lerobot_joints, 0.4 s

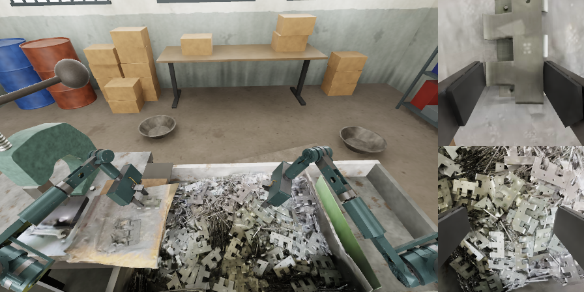R joints -63 76 69 -87 38 94 -47, 554 -188 273, 10 32 -94, 94 -33 -1, 77. L joints -118 -72 119 -74 -48 85 74, 589 355 214, -3 -36 -93, -100 7 0, 51. Torso joints 84. Base. Camera 104 0 957, 75 1 -66, 0 -100 -2
{"right_j1.pos": -63.2, "right_j2.pos": 76.0, "right_j3.pos": 68.7, "right_j4.pos": -86.9, "right_j5.pos": 37.7, "right_j6.pos": 94.4, "right_j7.pos": -46.8, "right_grip.pos": 96, "left_j1.pos": -117.8, "left_j2.pos": -71.6, "left_j3.pos": 119.2, "left_j4.pos": -73.5, "left_j5.pos": -48.3, "left_j6.pos": 85.2, "left_j7.pos": 73.7, "left_grip.pos": 64, "t1.pos": 84.0, "forward.pos": 0.0, "left.pos": 0.0, "turn_left.pos": 0.0}

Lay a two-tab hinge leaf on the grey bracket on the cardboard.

{"right_j1.pos": -63.2, "right_j2.pos": 76.0, "right_j3.pos": 68.7, "right_j4.pos": -86.9, "right_j5.pos": 37.7, "right_j6.pos": 94.4, "right_j7.pos": -46.8, "right_grip.pos": 97, "left_j1.pos": -118.5, "left_j2.pos": -72.1, "left_j3.pos": 119.5, "left_j4.pos": -71.8, "left_j5.pos": -48.4, "left_j6.pos": 85.1, "left_j7.pos": 74.5, "left_grip.pos": 13, "t1.pos": 84.0, "forward.pos": 0.0, "left.pos": 0.1, "turn_left.pos": 0.0}
